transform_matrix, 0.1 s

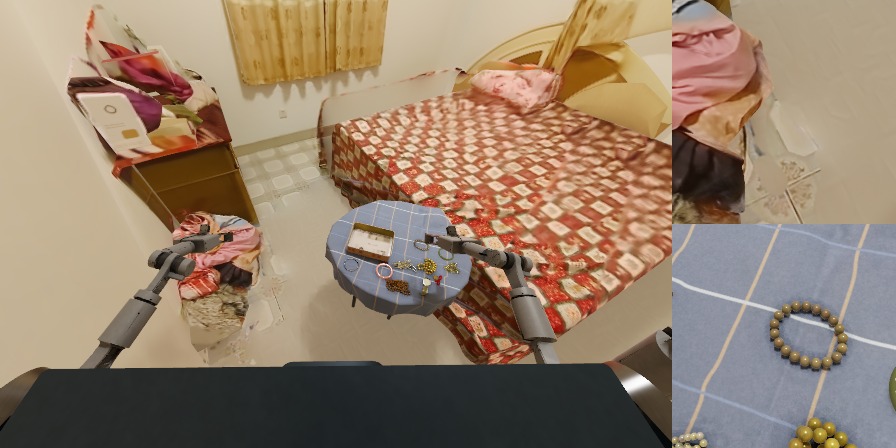R 609 -417 184, 74 3 -67, 2 -100 -2, 81. L 612 440 195, 75 0 -66, 1 -100 1, 81. Base. Camera 60 -1 911, 64 -1 -77, -1 -100 1
right matrix: 0.673 0.022 0.740 0.609 -0.001 -1.000 0.031 -0.417 0.740 -0.022 -0.672 0.184; gripper: 0.081
left matrix: 0.657 0.009 0.754 0.612 0.017 -1.000 -0.003 0.440 0.754 0.015 -0.657 0.195; gripper: 0.081
base: 0.000 0.000 0.000

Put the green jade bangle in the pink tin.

right matrix: 0.674 0.022 0.739 0.609 -0.001 -1.000 0.031 -0.417 0.739 -0.022 -0.673 0.184
left matrix: 0.656 0.009 0.754 0.612 0.018 -1.000 -0.004 0.440 0.754 0.016 -0.657 0.195
base: 0.009 0.005 0.017
